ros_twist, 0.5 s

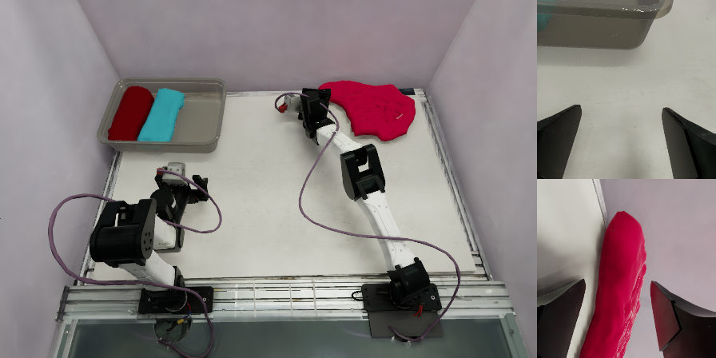R 702 -163 40, 92 -18 -34, 33 -8 94, 66. L 352 291 67, 98 -12 -18, -11 -99 9, 82. Camera -174 27 956, 51 2 -86, -1 -100 -3

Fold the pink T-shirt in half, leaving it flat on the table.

right_twist: {linear: {x: 0.021, y: -0.010, z: -0.003}, angular: {x: -0.01, y: -0.01, z: 0.00}}
right_gripper: {position: 0.044}
left_twist: {linear: {x: 0.000, y: 0.000, z: 0.000}, angular: {x: 0.00, y: 0.00, z: 0.00}}
left_gripper: {position: 0.082}
